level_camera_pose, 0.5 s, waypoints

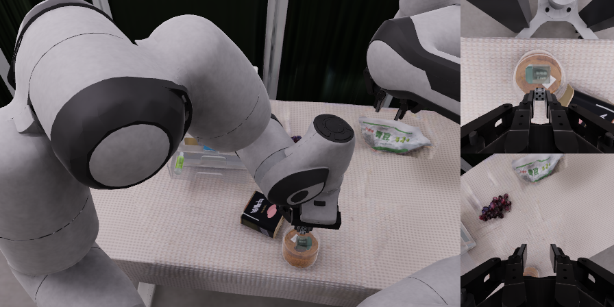R 316 553 562, 10 99 14, 81 0 -59, 32. L 170 811 445, 0 100 0, -100 0 10, 14. Camera 910, 0 78 63, 100 0 0
R579638391510599514581500441032 L543703361500600500400500510014

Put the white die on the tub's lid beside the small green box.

R579638390510599514581500441032 L543705361499600500400499509000
